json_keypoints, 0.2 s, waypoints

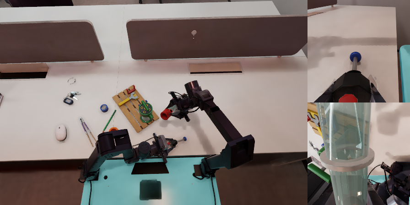R 273 -109 165, 7 67 -74, -70 -49 -51, 35. L 139 -126 30, 33 -92 -19, -94 -34 0, 42. Camera -112 -27 968, 48 0 -88, -3 -100 -1
{"right": {"points": [264.1, -189.4, 254.4, 292.3, -95.8, 179.6, 253.7, -123.0, 151.3]}, "left": {"points": [99.6, -15.3, 53.1, 110.1, -136.6, 30.2, 168.2, -115.9, 30.2]}}

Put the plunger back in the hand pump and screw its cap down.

{"right": {"points": [264.0, -189.4, 254.5, 279.9, -104.3, 170.8, 265.8, -114.2, 160.5]}, "left": {"points": [100.2, -15.3, 116.4, 130.6, -129.8, 95.1, 149.4, -123.1, 95.1]}}
